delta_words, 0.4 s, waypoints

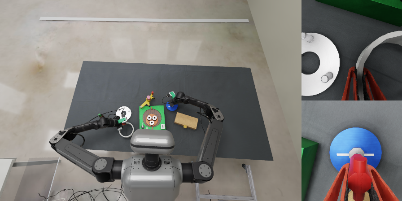R 195 1149 422, -6 98 18, 92 -2 38, 22. L -229 1154 248, 47 86 18, 35 1 -94, 8. Camera 1225, 0 93 37, 100 0 0

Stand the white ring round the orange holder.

R right 0 tipaway 0 close 21 L right 73 up 94 away 80 tipnear 1 close 8
